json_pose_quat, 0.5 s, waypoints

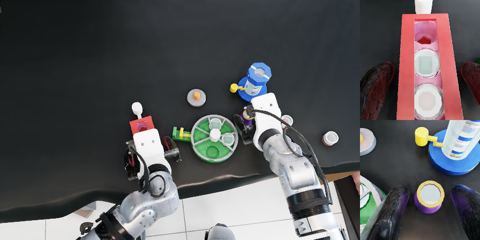R 374 -138 25, 71 28 -65, 36 -93 -1, 41. L 283 81 22, 70 29 -65, 37 -93 -1, 69. Camera 91 -8 723, 35 3 -94, 9 -100 0
{"right": {"position": [0.374, -0.138, 0.025], "rotation": [0.082, -0.893, -0.162, -0.411], "gripper": 0.041}, "left": {"position": [0.283, 0.081, 0.022], "rotation": [0.085, -0.893, -0.168, -0.410], "gripper": 0.069}}

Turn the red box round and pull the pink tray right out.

{"right": {"position": [0.370, -0.140, 0.048], "rotation": [0.081, -0.894, -0.163, -0.410], "gripper": 0.042}, "left": {"position": [0.285, 0.085, 0.056], "rotation": [0.086, -0.888, -0.177, -0.416]}}
